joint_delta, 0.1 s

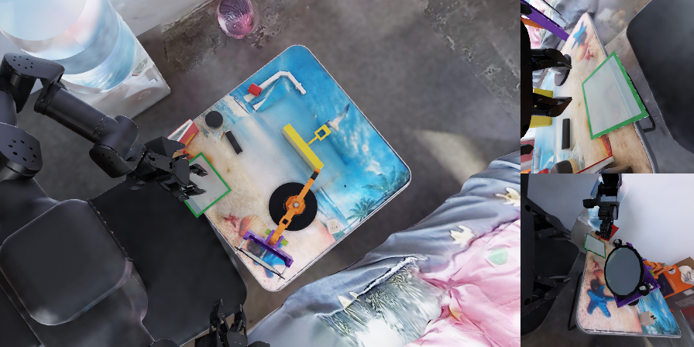R joints -36 -85 136 -115 -75 -46 14, 127 -247 149, 50 71 -49, 37 -69 -62, 59. L joints -19 56 -75 -121 -109 -23 -29, 271 65 84, 38 -50 -78, 57 79 -23, 47. Camera 313 -153 1497, 7 9 -99, 78 -62 0

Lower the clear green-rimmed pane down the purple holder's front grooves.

R500500500500500500500501 L528536500490496554537494
